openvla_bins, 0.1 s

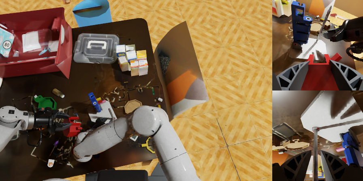R -140 148 1110, 26 -29 92, -93 -35 15, 20. L -323 146 1048, 78 9 63, 40 69 -60, 48. Camera 1194, -1 -38 -92

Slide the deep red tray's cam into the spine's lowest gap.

128 128 128 128 128 128 55 128 128 128 128 128 129 15
